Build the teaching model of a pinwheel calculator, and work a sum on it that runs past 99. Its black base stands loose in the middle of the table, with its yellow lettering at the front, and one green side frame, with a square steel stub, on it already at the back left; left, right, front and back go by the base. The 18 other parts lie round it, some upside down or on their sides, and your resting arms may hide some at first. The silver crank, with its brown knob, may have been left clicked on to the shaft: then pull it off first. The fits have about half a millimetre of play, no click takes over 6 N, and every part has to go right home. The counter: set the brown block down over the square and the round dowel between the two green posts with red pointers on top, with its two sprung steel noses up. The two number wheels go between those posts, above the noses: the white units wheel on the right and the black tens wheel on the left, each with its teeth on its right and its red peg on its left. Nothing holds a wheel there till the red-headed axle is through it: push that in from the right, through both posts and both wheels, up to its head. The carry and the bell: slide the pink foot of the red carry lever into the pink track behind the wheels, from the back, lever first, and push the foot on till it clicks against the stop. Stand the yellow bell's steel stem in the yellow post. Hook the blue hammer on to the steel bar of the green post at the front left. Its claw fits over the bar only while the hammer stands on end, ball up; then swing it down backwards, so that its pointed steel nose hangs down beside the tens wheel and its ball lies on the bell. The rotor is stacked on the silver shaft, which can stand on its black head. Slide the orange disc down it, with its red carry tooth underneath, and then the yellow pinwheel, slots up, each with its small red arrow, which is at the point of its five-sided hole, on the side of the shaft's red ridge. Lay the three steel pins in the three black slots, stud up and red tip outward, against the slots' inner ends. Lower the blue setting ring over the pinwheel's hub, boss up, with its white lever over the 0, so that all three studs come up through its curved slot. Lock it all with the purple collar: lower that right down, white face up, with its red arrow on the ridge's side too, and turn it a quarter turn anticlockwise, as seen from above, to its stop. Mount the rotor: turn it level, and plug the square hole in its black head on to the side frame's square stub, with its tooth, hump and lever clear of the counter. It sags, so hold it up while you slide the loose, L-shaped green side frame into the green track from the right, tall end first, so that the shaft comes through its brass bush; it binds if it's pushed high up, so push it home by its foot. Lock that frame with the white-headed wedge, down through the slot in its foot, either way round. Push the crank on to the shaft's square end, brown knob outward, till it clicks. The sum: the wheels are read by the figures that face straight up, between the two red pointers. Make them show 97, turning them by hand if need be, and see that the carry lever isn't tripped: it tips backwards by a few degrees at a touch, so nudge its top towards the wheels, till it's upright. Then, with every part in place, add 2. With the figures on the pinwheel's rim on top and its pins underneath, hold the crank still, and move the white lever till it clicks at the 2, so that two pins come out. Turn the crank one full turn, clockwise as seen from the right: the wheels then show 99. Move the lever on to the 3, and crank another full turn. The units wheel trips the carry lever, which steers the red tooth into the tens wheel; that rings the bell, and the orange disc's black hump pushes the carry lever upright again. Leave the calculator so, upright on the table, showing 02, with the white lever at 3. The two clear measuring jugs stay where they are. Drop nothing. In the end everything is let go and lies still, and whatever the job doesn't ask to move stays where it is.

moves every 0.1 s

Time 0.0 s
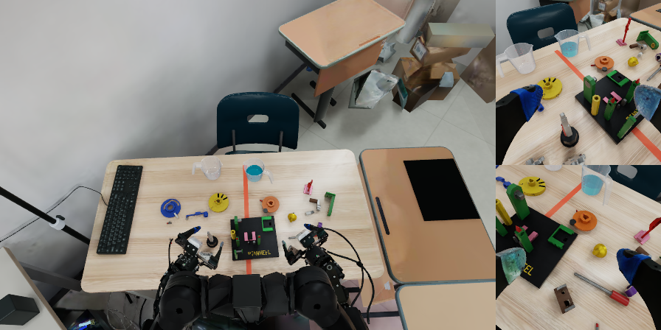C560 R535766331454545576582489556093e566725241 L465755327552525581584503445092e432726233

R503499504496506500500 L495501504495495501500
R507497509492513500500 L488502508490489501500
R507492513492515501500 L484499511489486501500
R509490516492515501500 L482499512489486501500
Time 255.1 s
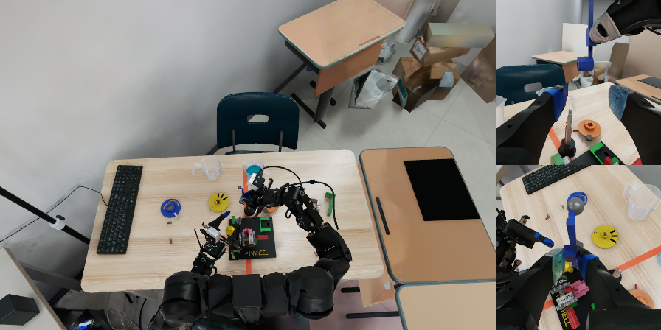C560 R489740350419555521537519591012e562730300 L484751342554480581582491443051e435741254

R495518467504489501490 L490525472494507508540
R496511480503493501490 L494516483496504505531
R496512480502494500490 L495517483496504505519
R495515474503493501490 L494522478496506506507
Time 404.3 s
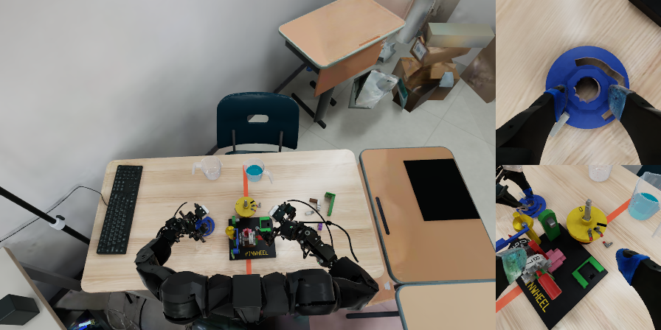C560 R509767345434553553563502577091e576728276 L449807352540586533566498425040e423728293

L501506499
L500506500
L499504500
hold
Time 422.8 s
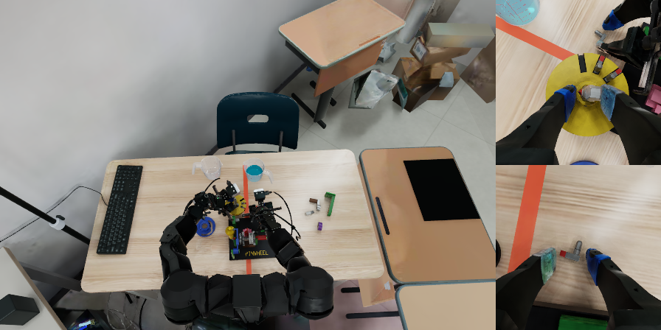C560 R505810376488577562598501518028e529736304 L484791371558576530547498412024e440727309

R500500500500500500495
hold
hold
hold
R500500500500500500486
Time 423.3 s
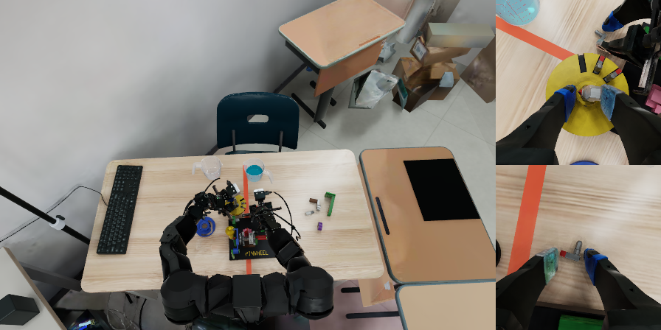C560 R505810376488577562598501518026e529736304 L484791371558576530547498412024e440727309

R500500500500500500486
R500500500500500500491
R500500500500500500491
R500500500500500500491
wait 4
R503499500
R505497500
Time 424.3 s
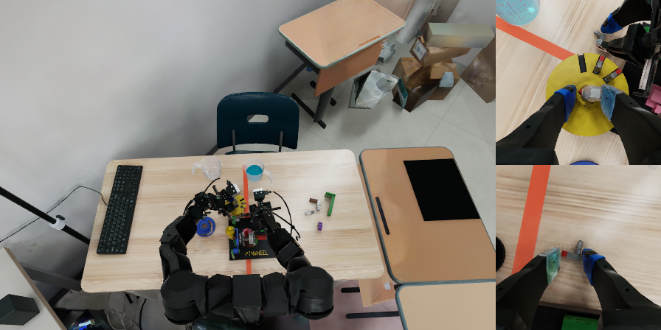C560 R505809376487577562598502518022e530736303 L484791371558576530547498412024e440727309

R510497499
R516499498
R524498498
R528497499
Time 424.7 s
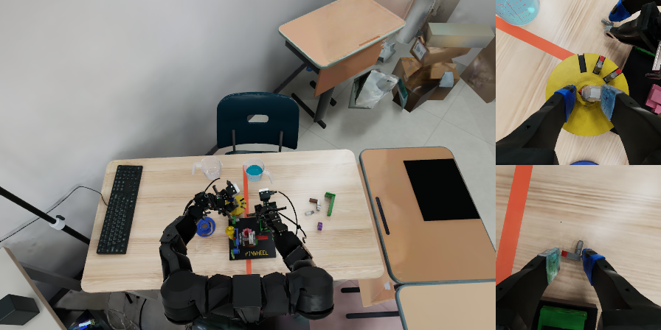C560 R512809376488577562598501518022e536739300 L484791371558576530547498412024e440727309

R534498499
R535498498500501500490
R524499498
R522500492
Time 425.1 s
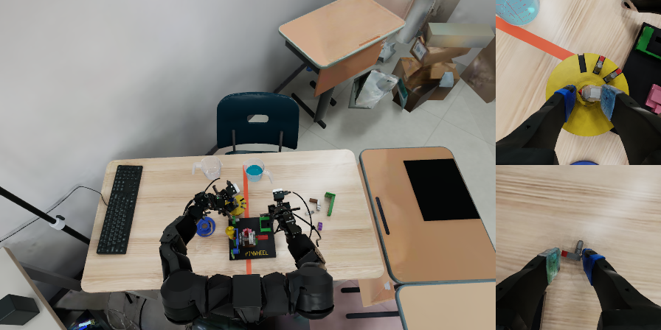C560 R525808375489577562599501516021e545740297 L484791371558576530547498412024e440727309

R525500486500501501490
R525501486
R525500482 L502500500
R522499477 L503499500
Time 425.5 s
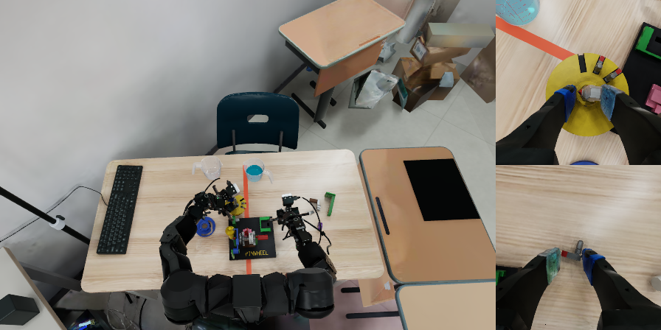C560 R534808368489577563599502515021e553740290 L484791371558576530547498412024e440727309

R516500478 L503499500
R516500476500501499490 L505499500
R513499472 L507500500
R510500475 L508500500
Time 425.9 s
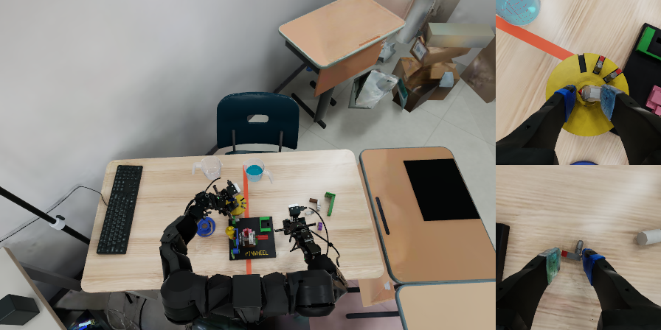C560 R540809357490578561599501515021e560740280 L485791371557577530548499412024e441727309

R511500474 L511500499
R508497470 L513500499
R508498474 L513500498
R506500472 L513500497
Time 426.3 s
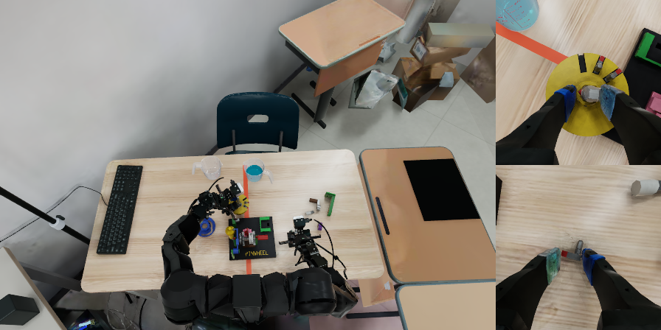C560 R543809345490578561599502515021e565738271 L487791372556577531548500412024e442727309

R507498470501499500490 L514499497
R507498474 L514499497
R508500471500499500490 L516499496
R508498471501498501490 L517499495
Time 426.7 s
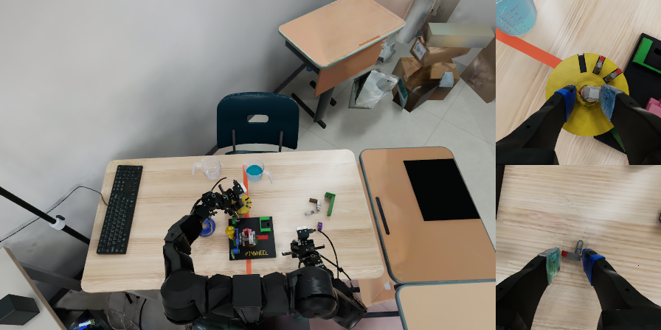C560 R545808334488577562599502516021e569734263 L490791372555577531549500413024e443727310

R507500477 L515499496
R504500480 L514499496
R503499482 L512500496
R506500482 L511500496
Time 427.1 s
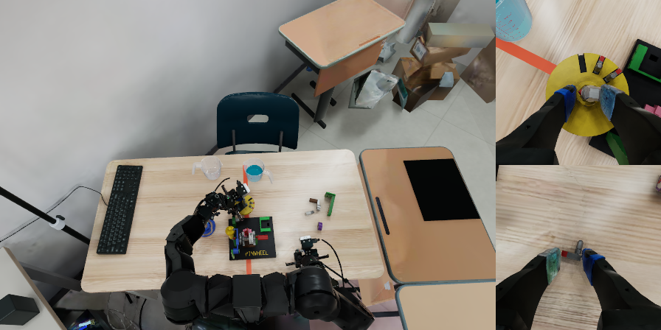C560 R547809327487577562598502517021e571731258 L493791371556577531548500412024e444728310

R503501488 L510499496
R503499492501499499490 L509499497
R503499492 L508499497
R503501490 L507499497
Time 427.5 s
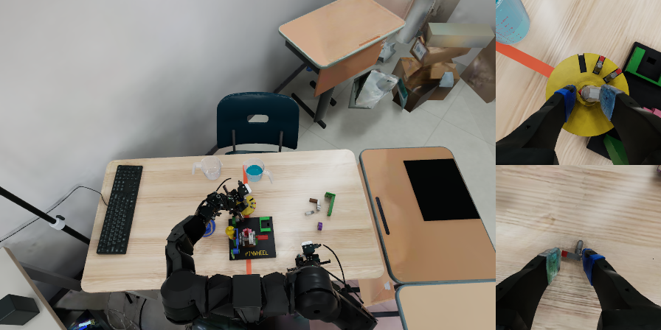C560 R548809321487578562598502518021e572729256 L494791371556577531548500412024e445728310

R503500492 L507500497
R503499494 L507500497
R503500494 L506500497
R502500494 L505500497
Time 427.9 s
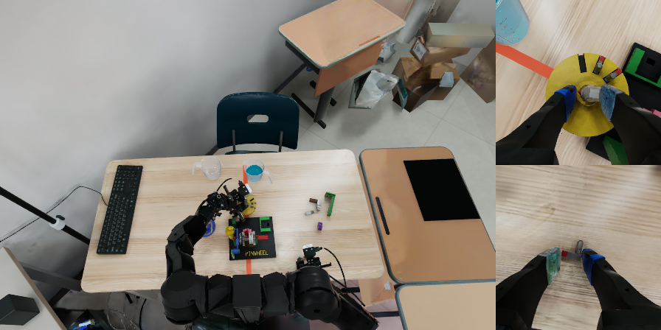C560 R549809319487577562598502518021e572728254 L495791371556577531548500412024e445728310

R503501494 L505500497
R503500496 L504500498
R502500499 L504500498
L502500499
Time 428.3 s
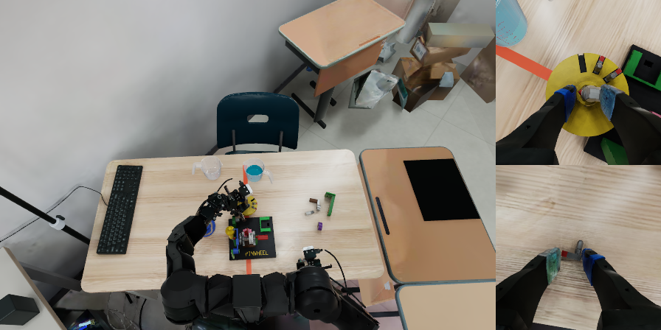C560 R549810318487577562598502518021e572728254 L496791370556577531548500412024e445728310

hold
hold
R501501500 L502500498
R501503500 L504501497
R500503500 L503501498
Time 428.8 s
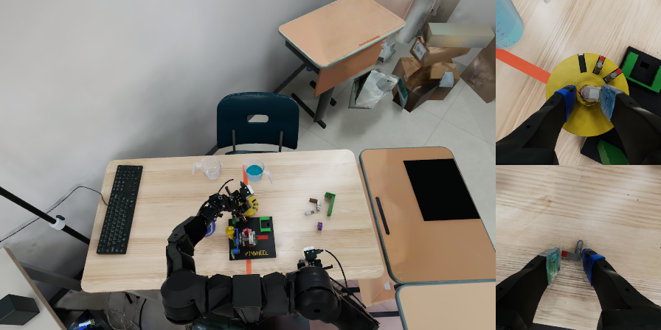C560 R550810317488578562598501518021e572728254 L497791370557576530548499412024e446729309

hold
R499500499500500500514 L500500500500500500514
hold
L500500500500500500496
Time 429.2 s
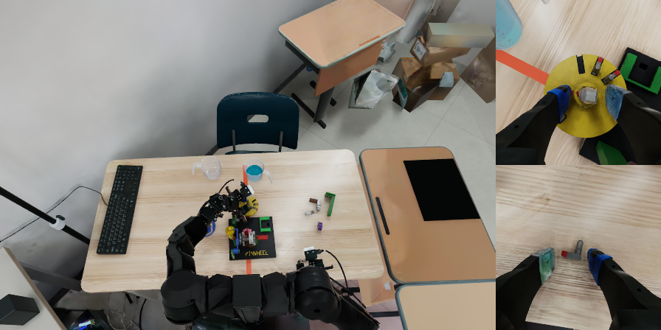C560 R550810317488578562598501518033e572728254 L497791369557576530548499412035e446729309

R499500500500500501491 L498500501500500500491
R499500500500500501490 L498500501500499500495
R499500500500500500494 L498500501
hold
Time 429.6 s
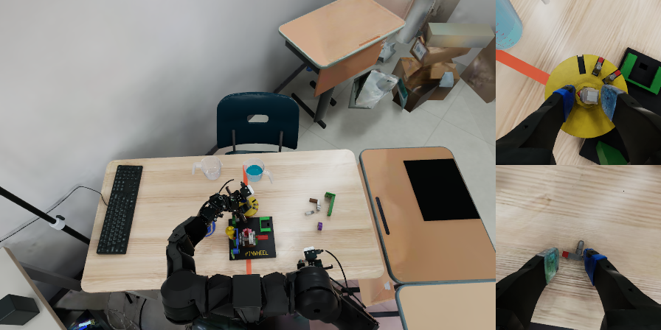C560 R550810317488578562598501518025e572728254 L497791369557576530548499412026e446729309

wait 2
R500500500500500500508 L500500500500500500509
R500500500500500500508 L500501500500500500509
R500501500499500500505 L500500500500500500505
L499500500
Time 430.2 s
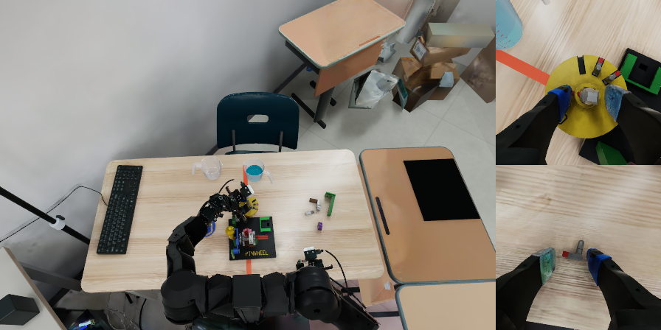C560 R550810317488578562598501518032e572728254 L497791370557576531548499412034e446729309

hold
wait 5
R501491500496500500500 L494492497
R501483500492501499500 L488484493
R501481502488502499488 L482476491
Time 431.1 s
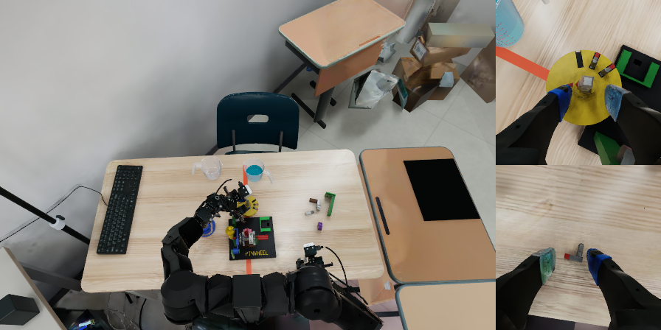C560 R550807317489583554599502516029e575726255 L494787367558576529548498412034e440728307

R500486500484503499488 L481473490
R500490502486502499493 L481472490502500500523
R500491506490502499500 L483475491502500500523
R501494503491502499500 L486480492501500499512
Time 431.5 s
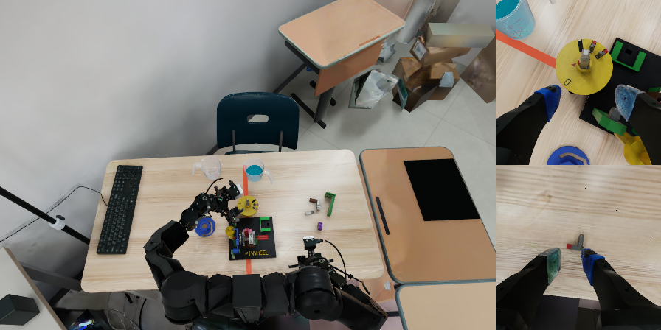C560 R550804316492593536599504512021e577724259 L487777364558576531548499412055e429725303

R501495502493501499500 L489484493
R501497502497500499500 L493491496
R501497501492502499500 L497497498
R502497500484503499500
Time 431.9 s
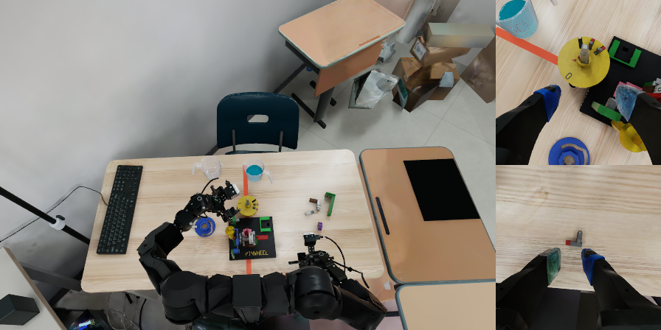C560 R550803316493596527599504510021e578725261 L485774362558575531548499412055e426724301

R502496505483503498500
R504498504483503497500
R503501501482504498500
R501502501481504499500
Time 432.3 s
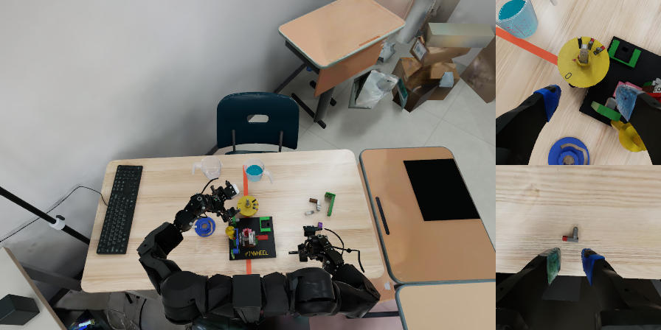C560 R552802317497600498600503504021e576729272 L485774362558575531548499412055e426724301

R502504501481504498500
R502505502482504498500
R501507500482503498500
R502508500482503498500
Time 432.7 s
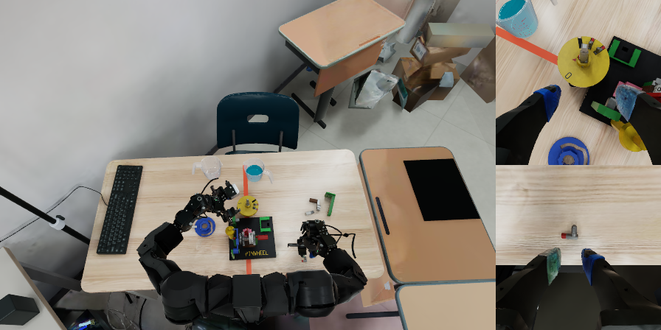C560 R552804317498596472600502497021e570732284 L485774362558575531548499412055e426724301

R502506500489502499500
R503505500490502499500e493497521
R502507498487502499500e489496526
R502507500488502498500
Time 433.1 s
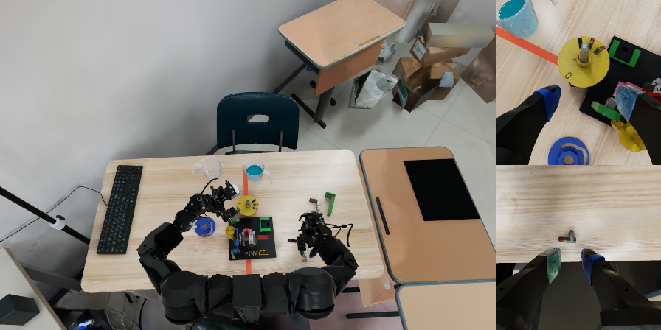C560 R552806318498590457600500495021e566732293 L485774362558575531548499412055e426724301

R502504498493502498500
R502501498
hold
hold
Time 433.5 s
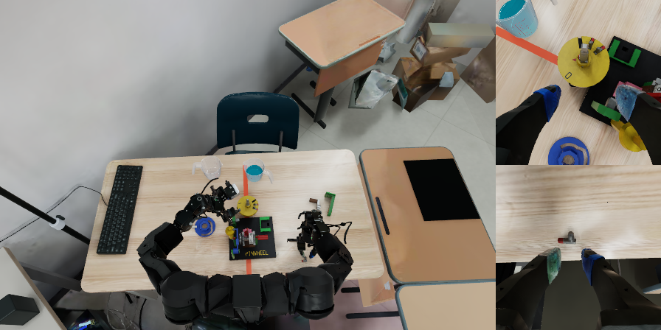C560 R552807317498588453600499493021e563733296 L485774362558575531548499412055e426724301

hold
R501503500
R500506500
R499507499
R498507500
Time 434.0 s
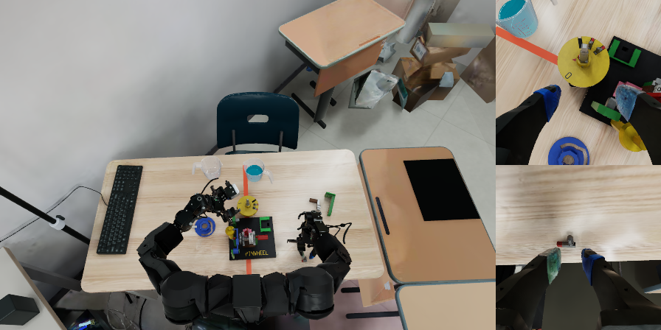C560 R552809317498588453600499493021e562733296 L485774362558575531548499412055e426724301

R500507501
R499507501e498497507
R500505500e500496505
R502502500
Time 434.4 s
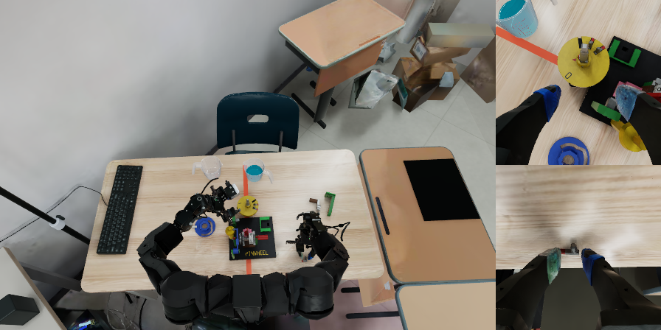C560 R551811317498588452600500494021e561733298 L485774362558575531548499412055e426724301

hold
hold
hold
R500500501501499500479
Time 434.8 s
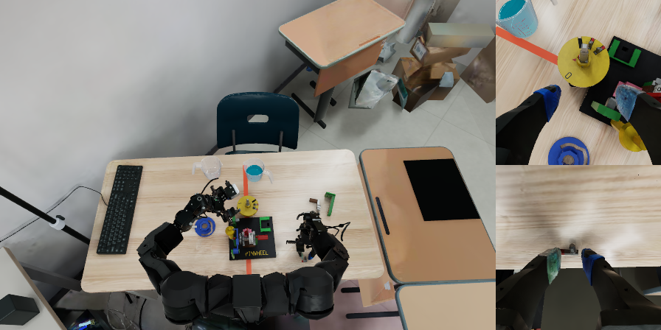C560 R552811317498588452600499494021e561733298 L485774362558575531548499412055e426724301

R500500501501499500479
R500501500500500501492
R500500500500500500495
R501500499500500500495
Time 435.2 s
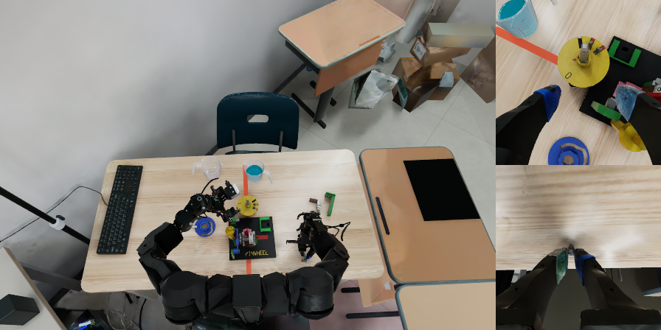C560 R552811317497588453600500494006e561733298 L485774362558575531548499412055e426724301

R500500500500500500495
hold
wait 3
R500492499502500499495
R500483499505501498495
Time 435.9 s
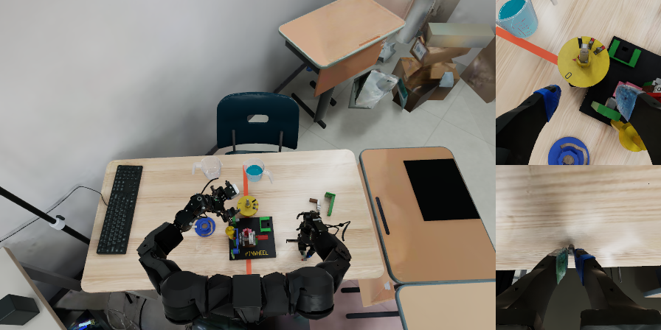C560 R552809318499590456600498493006e563732296 L485774362558575531548499412055e426724301

R500485499511503497495
R499493498516504496495
R498496496521505495495
R499494496523505494495e522490468
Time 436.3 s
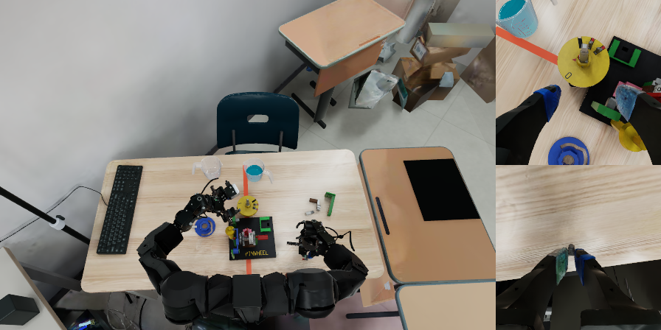C560 R553806318504598480598493484006e572730284 L485774362558575531548499412055e426724301

R499493494526506493495e518491464
R498494494528507493495
R498495491528508492495
R496496490529510493495e463519423
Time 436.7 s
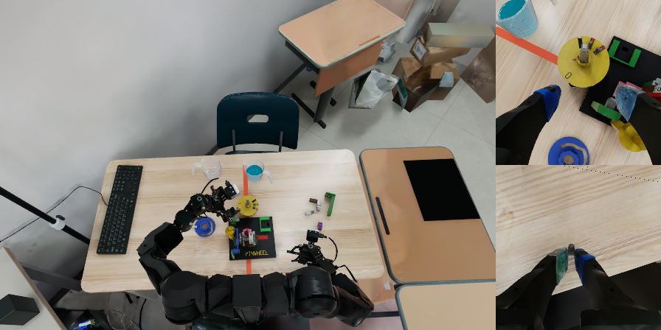C560 R554804317518596520595488471006e570732263 L485774362558575531548499412055e426724301

R497497489529511494495
R499497490528510493495
R501499491525509493495
R501501491522508494495e451500466
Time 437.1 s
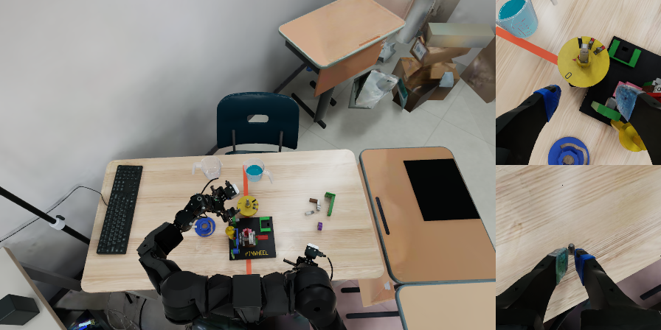C560 R554802315532578554590494456006e555734243 L485774362558575531548499412055e426724301

R502503491518507494495e453500476
R501505490516507495495
R501505493516505495495
R502505493516506495495
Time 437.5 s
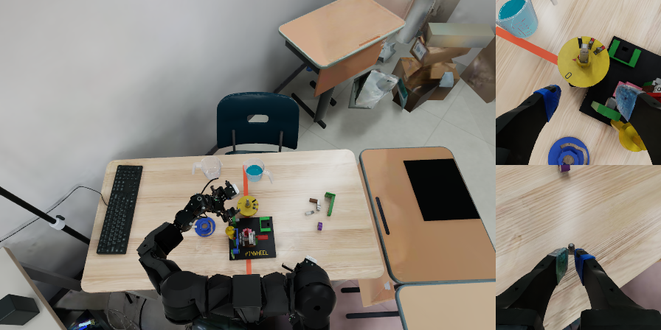C560 R554802313542558570586500448006e541735238 L485774362558575531548499412055e426724301

R501512494512505497495
R501517495508504498495
R501511499504502499495
R499506498e502503504
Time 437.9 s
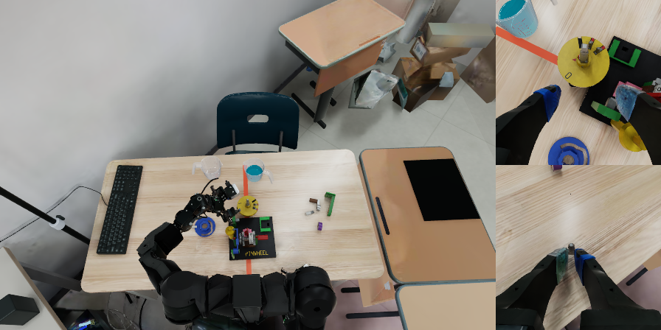C560 R555806311547550573583502445006e536737240 L485774362558575531548499412055e426724301

Re504501502
R499500502
hold
hold
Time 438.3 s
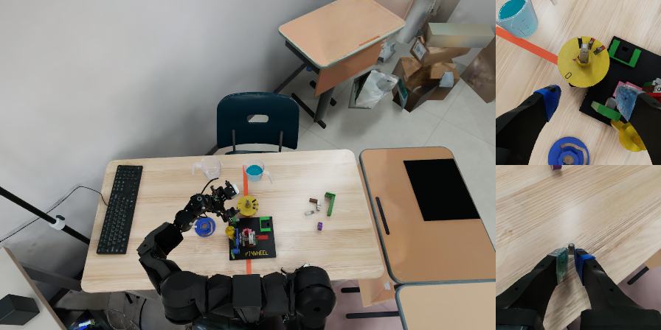C560 R555806311547550573583503444006e537737240 L485774362558575531548499412055e426724301

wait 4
R500501500501500499495
R500502499
R499503499500499499495
R499503500e508502504
